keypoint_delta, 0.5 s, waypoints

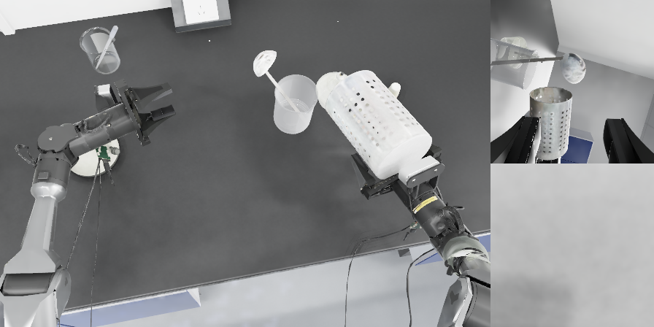R 270 838 380, -43 16 89, 90 0 44, 99. L -151 781 457, 88 3 48, -9 -97 23, 42. Camera 990, 0 92 39, 100 0 0

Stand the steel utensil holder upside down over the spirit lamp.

R514541516503511502505509498 L500499500501498501499506499
